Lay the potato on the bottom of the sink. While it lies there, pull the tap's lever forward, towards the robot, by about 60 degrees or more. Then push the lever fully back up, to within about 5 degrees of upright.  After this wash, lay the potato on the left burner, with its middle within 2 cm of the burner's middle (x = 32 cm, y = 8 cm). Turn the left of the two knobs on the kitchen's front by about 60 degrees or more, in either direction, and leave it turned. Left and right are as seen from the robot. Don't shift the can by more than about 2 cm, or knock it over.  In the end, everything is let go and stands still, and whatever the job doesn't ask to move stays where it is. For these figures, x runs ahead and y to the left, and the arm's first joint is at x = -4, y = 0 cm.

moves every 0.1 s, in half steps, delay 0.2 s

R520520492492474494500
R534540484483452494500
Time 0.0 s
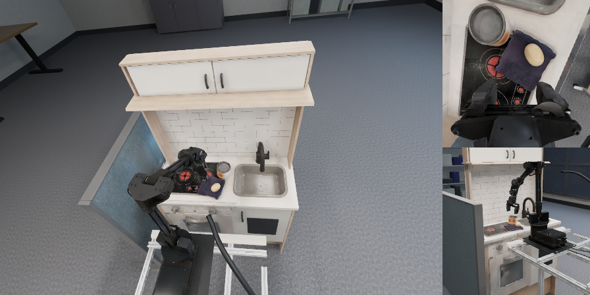C547 R458680382495598521518522404056

R547550480479446495500
R550550480477446497500
R529530489486474500500
R504510496494500503500
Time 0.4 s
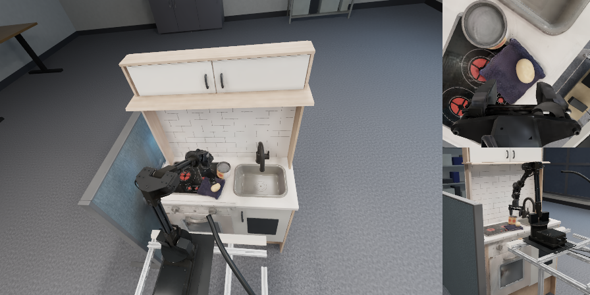C547 R464688378496600509553510416056

hold
R496498498
R496498498
R494498500
R497498500
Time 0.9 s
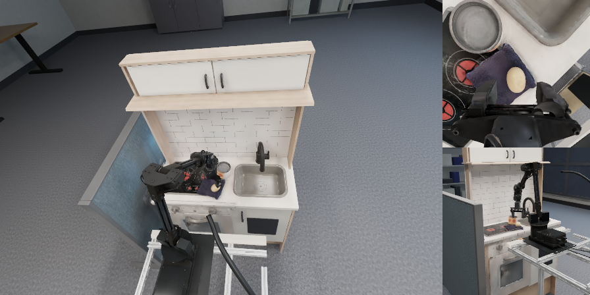C547 R467691376497600504559506419056

hold
hold
hold
R499510501
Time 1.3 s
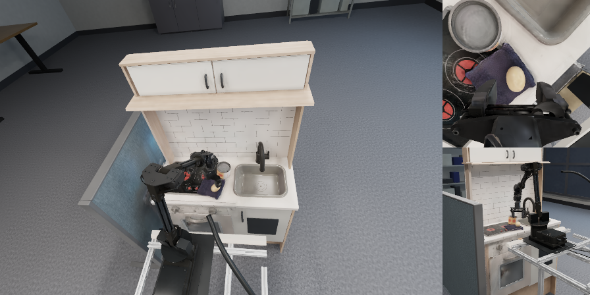C547 R467691376496600504559505419056

R500522500
R499542499
R497560497
R496558493
R496550490
R496534493
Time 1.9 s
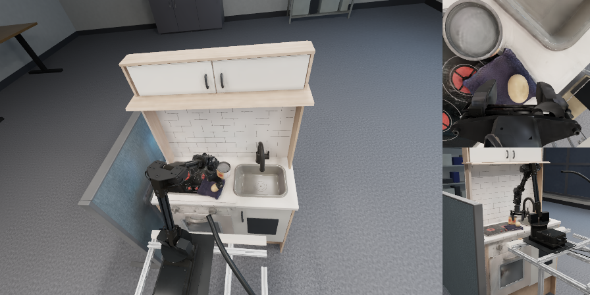C547 R467697378497600506559506419056

R495526491
R496516493499500501460
R495510491499500501460
R496506493499498501469
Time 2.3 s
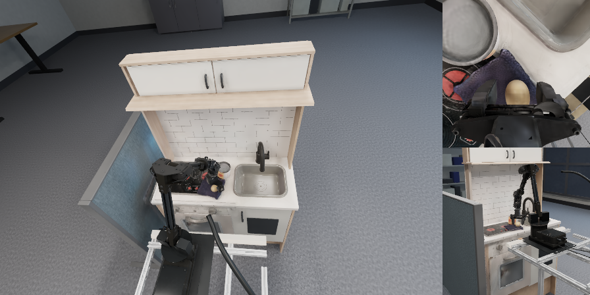C547 R468703378497600505559506419049

R497506494499500501481
R496508493499500501482
R494506494499500501482
R496506496
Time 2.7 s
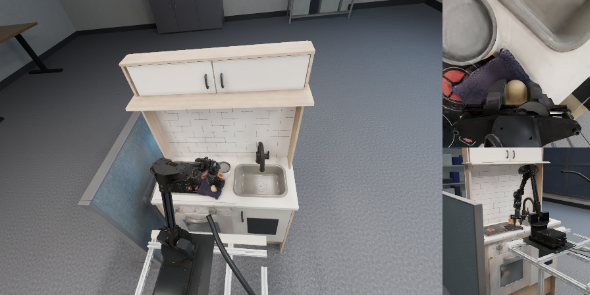C547 R468703378497600505559506419030

R497504494
R499504496
R497504497
R497502497
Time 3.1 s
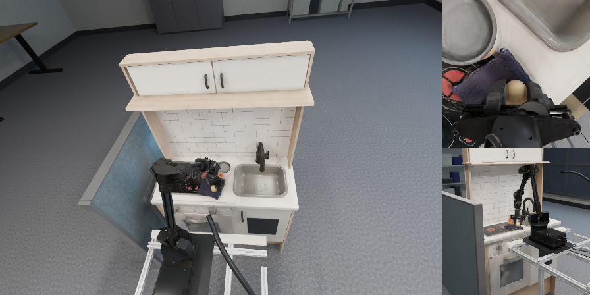C547 R467703378497600505559506419030

R499502496
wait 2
R499482499
R499462499
R513456505501530499490
R531454518506560497490
R543466520506582497490
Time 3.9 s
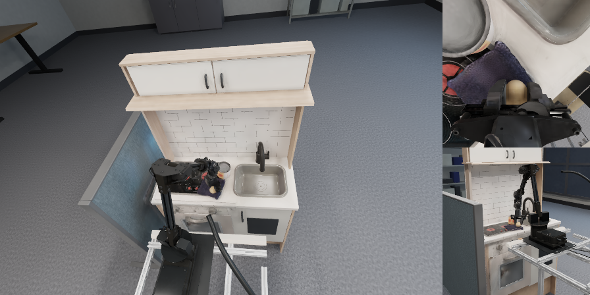C547 R466702375495600501556504417030

R555472525507596493490
R553480524506596494490
R552484523504596496490
R552488520503596497490
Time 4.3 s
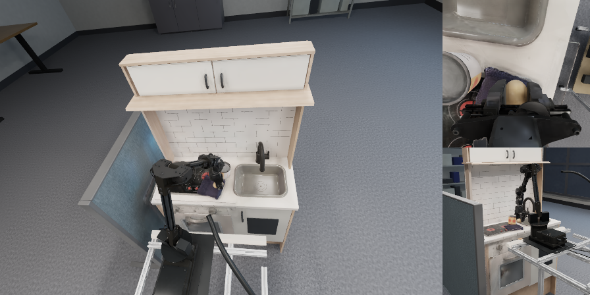C547 R475697379499600504498504400030

R549488520504596496490
R550488518504596496490
R550488518503596497490
R552490520503596497490
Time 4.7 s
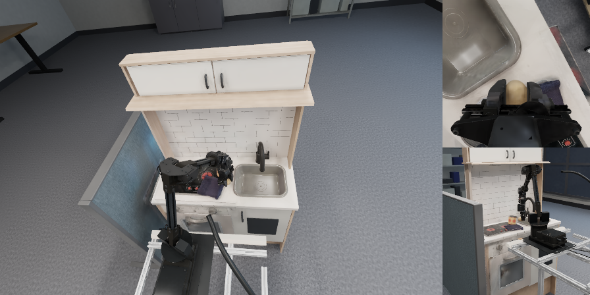C547 R486697381503600504433505426030

R552488520504596496490
R550488518503596494490
R552488517504596496490
R555504517503594497490
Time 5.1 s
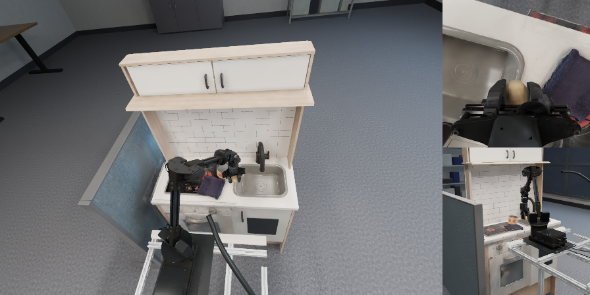C547 R497697381506600501401506490030

R556518516502594496490
R556546516502586496490
R556566516502578496490
R542572512502550496490
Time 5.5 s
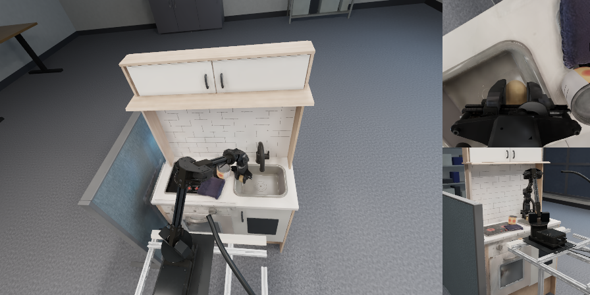C547 R506701380505600497418506557030

R531568509504526496490
R520554509504512496490
R517542509504504496490
R517524512504504496490
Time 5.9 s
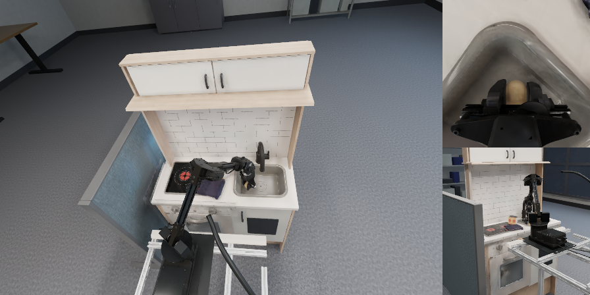C547 R510717380504600494439507579030

R515506513504502496490
R513504507
R511502506
R510502504
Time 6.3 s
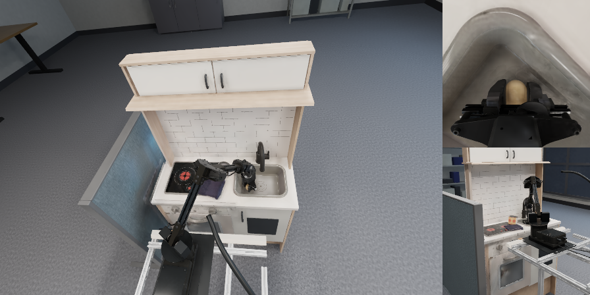C547 R511721381505600495439507579030

R510504504
R510504504
R507502502
R504502499
R503502500
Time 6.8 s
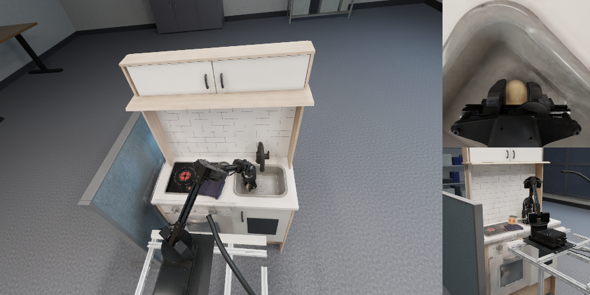C547 R512721381506600496439507579030

hold
hold
hold
R501500499500502500514
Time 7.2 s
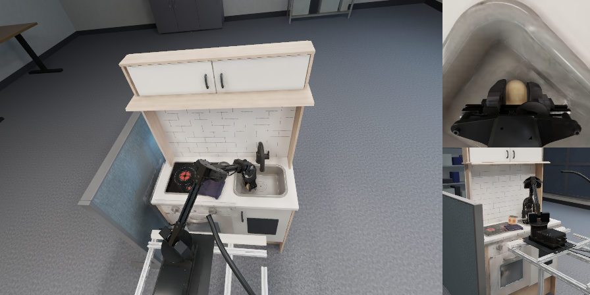C547 R512721382506600497440507579029

R501500499500500500513
R501500499500500500509
R503486506
R501488507
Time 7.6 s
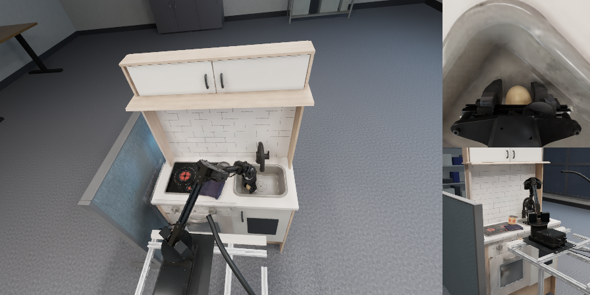C547 R512724380505600495440507580041

R501490504
R500480503
R500466503
R501442499
R500426489
R509416466500498500496
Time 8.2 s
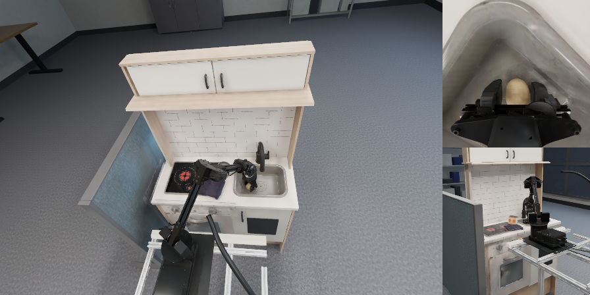C547 R513718381506600496440506580041

R517416442
R536430433503506500493
R553440433506512500494
R576458450511528500493
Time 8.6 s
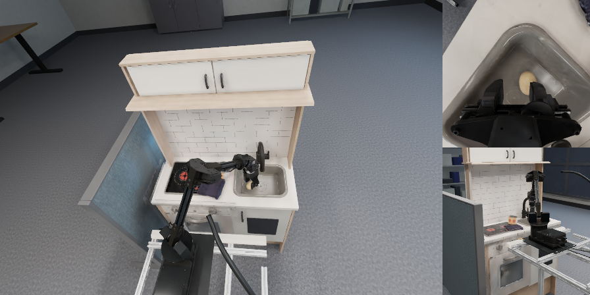C547 R515704374506600497441506580037

R594472466518544502500
R591480500528550504500
R577488520535552508500
R551490556545548512500
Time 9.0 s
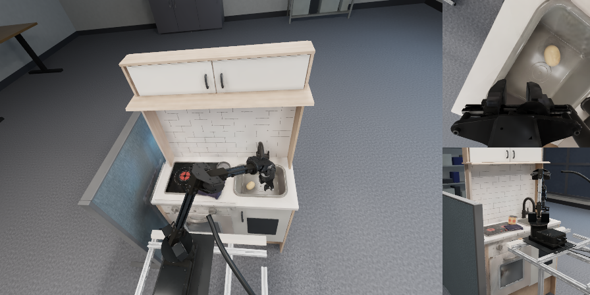C547 R530695366507600507459496591029

R533486581552548514500
R515486591546536511500
R502486595539524510500
R489484599532510508500
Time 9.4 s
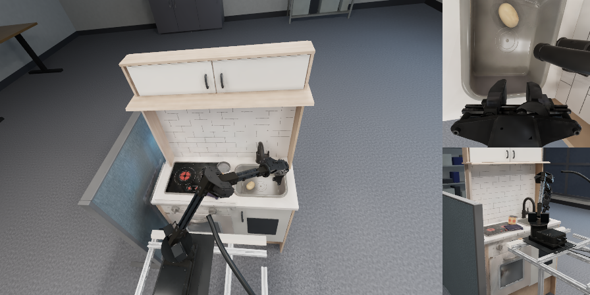C547 R539693377506592538496462593029

R475484604524496505500
R469490598518492505500
R471496588517492503500
R477516566508494503500
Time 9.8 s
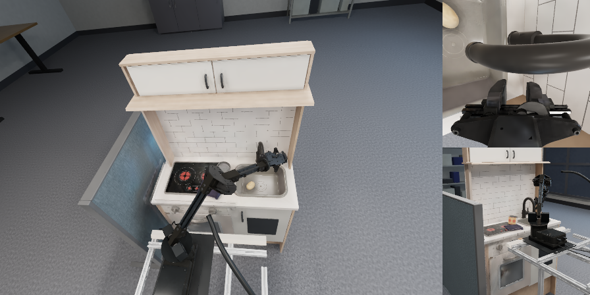C547 R538689395506582557505443582029

R483532549
R489538535
R492536527
R497526514
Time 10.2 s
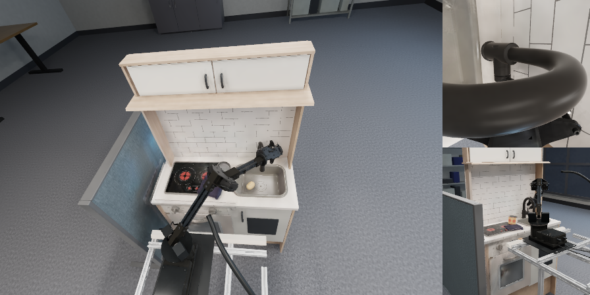C547 R536691407504578562505438578029

R501516504
R504512496
R506512489
R503516477
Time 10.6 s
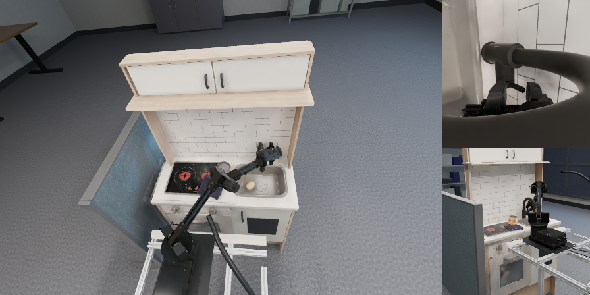C547 R536696409503579562505438578029

R502522470
R501524463499500501493
R501528460503502500493
R501536463510502502500
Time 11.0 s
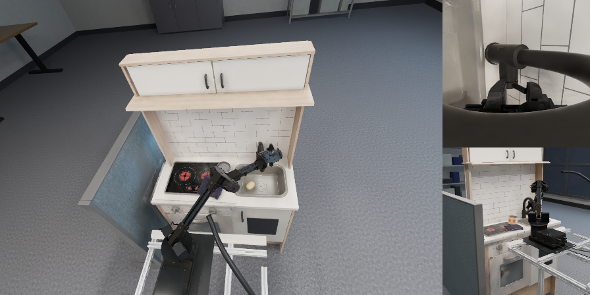C547 R536696408502577564503436577028

R498542466516502502500
R499536473513502502500
R499532476507502502500
R500524483
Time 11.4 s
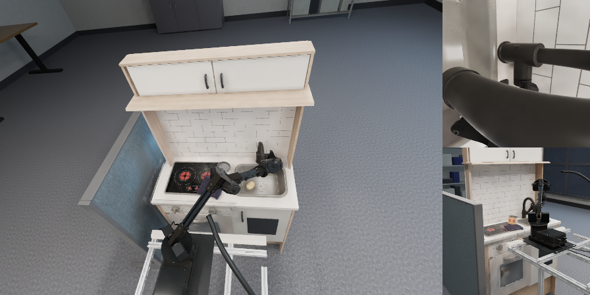C547 R536701403503569572503428569023

R500522486
R500518489
R500516489
R500518489
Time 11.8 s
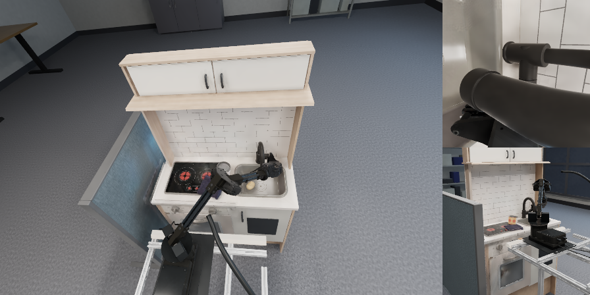C547 R536702403504567574502426567023

R500518489
R500514492
R500512494
R502508496
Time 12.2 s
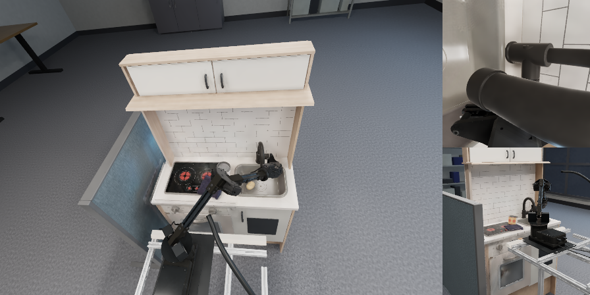C547 R536703402504567574503426567023

R500506497
R500506497
R500504497
R501504499
R500504497
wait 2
R499504499
hold
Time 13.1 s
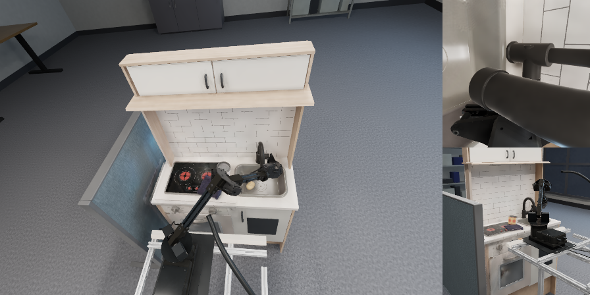C547 R536703402504567574502426567023

R496496504
R494490511503500500500
R484478524506500500500
R476464536508500500500
R476452539501498499500
R481444538496496498500
R483436546493492496500
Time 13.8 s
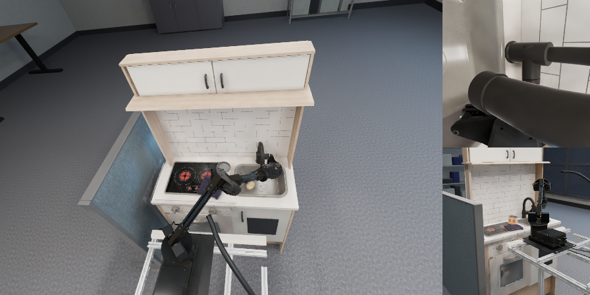C547 R535703402505567574507426567023

R486432552492492497500
R486432560494492497500
R488438563499492496500
R486440563504492493500
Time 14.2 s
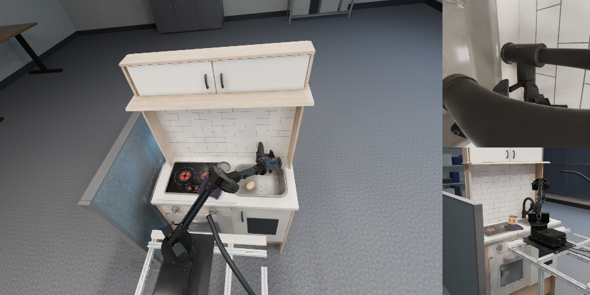C547 R535700402504577564509436576023

R476446562509492495500
R475452552509492495500
R475462540507492496500
R474462536507492496500
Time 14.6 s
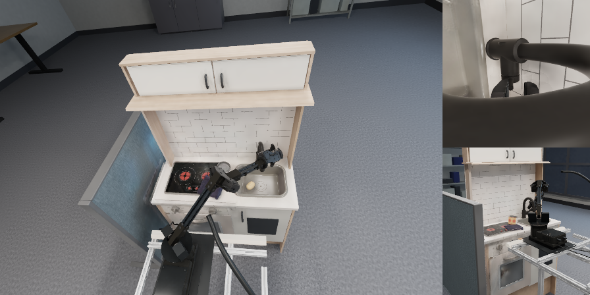C547 R537696407505578562508438578023

R475460535509492497500
R474462536506492497500
R474462536507492496500
R477470531506492497500
R480478522504494499500
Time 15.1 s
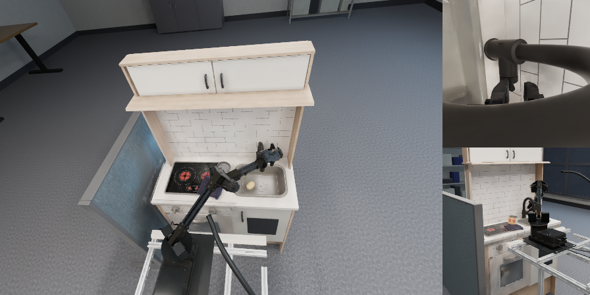C547 R537696408505578562507438578023

R487482515
R494486508
R496492504
R498492504
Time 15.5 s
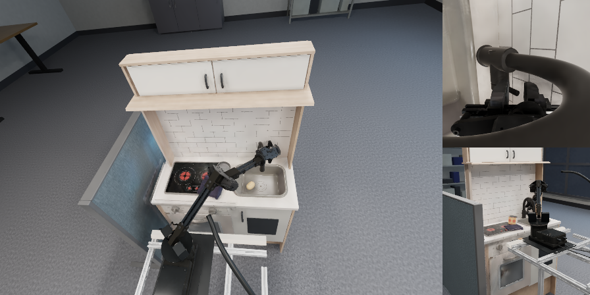C547 R535694410504578563505437577023

R500494503
R499496501
R499496501
R500494503
R500496503
R499496501
R499496501
hold
R499496501
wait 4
R506502492499500501500
R513502485496500501500
R523492469
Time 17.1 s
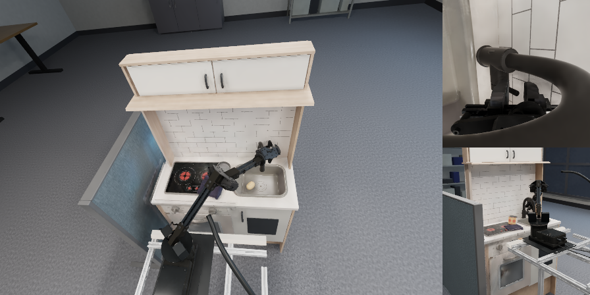C547 R535694410504577563505437577023

R532492453494502500500
R537500423487506498500
R542518391480510497500
R542542364470510498500
